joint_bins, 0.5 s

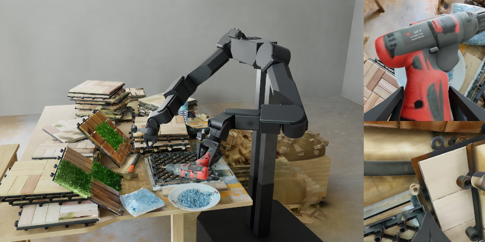R joints -54 -2 76 -43 -74 -72 54, 528 -71 75, 12 -23 -97, -43 -89 16, 0. L joints 20 -54 -41 107 60 62 -49, 417 396 187, 50 23 -83, 42 -91 1, 57. Camera 984 1687 878, -32 -88 -34, -94 34 0

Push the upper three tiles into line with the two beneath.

131 142 129 106 129 119 129 0 128 128 128 128 128 128 128 42
